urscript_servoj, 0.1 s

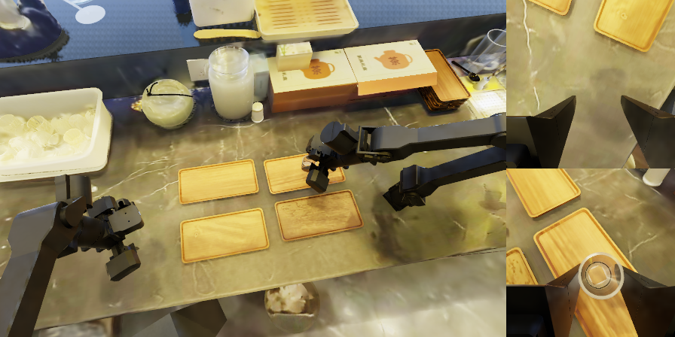R joints 44 71 32 -17 5 7, 222 -205 65, 46 33 -82, 58 -81 0, 36. L joints -12 90 68 -66 8 76, 263 320 106, 0 -14 -99, -100 -3 0, 56. Camera 23 105 732, 37 -21 -91, -51 -86 0
servoj([0.7692, 1.2306, 0.5557, -0.2955, 0.0835, 0.1177]) # right
rq_move(148) # right
servoj([-0.2135, 1.5645, 1.1807, -1.1604, 0.1352, 1.3227]) # left
rq_move(90) # left

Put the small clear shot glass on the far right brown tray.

servoj([0.7769, 1.2230, 0.5437, -0.2874, 0.0885, 0.1123]) # right
rq_move(164) # right
rq_move(89) # left
